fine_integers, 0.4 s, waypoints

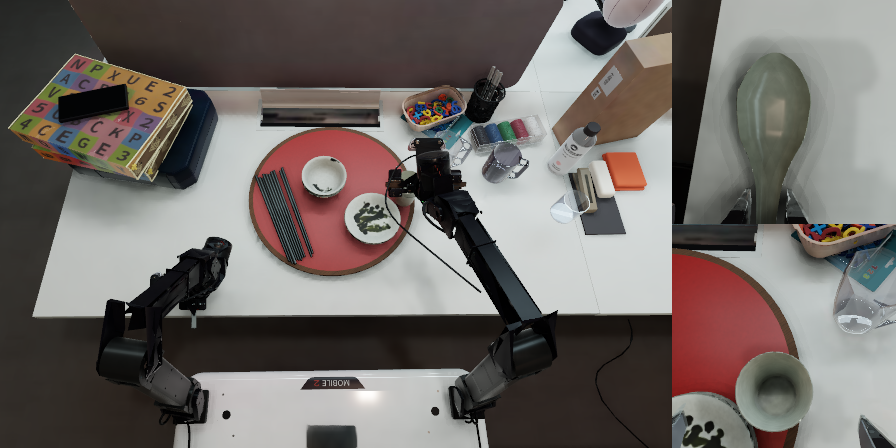R 475 -209 198, 71 -1 -71, -1 -100 1, 83. L 243 349 12, -5 53 -84, 100 10 1, 15. Camera 3 1 1024, 39 -2 -92, -2 -100 1
47474,-20863,19763,28940,-58,11974,8270,24320,34924,1223,-17980,-19869,-5296,1482

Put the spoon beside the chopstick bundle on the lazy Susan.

47471,-20866,19786,28938,-60,11982,8372,24346,34827,4008,-17994,-19928,-5336,0
